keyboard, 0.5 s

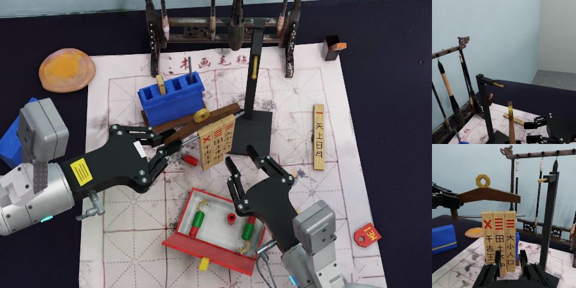R 38 640 264, -51 -2 86, 86 -2 51, 27. L -57 565 260, 84 23 49, 50 1 -87, 8. Camera 808, 0 91 41, 100 0 0

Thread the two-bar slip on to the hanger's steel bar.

R> d27 f27 s17 k13 q3 l9 L> x8
